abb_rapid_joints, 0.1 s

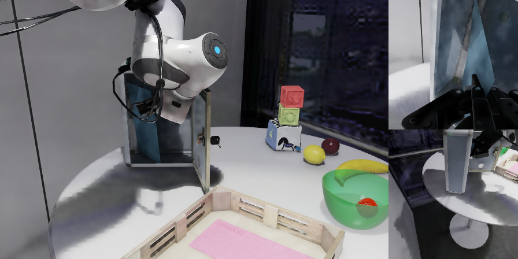R joints -22 37 42 -105 47 135 58, 624 323 163, -1 82 -57, 99 10 14, 2. Camera 209 -503 473, 52 77 -37, 83 -56 0
MoveAbsJ [-22.4,36.6,42.3,-104.8,47.0,135.4,57.7], vmax, fine, tool0;
g_MoveTo 2.3;

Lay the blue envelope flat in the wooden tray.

MoveAbsJ [-24.8,31.8,44.1,-108.8,50.2,136.8,58.0], vmax, fine, tool0;
g_MoveTo 0.0;
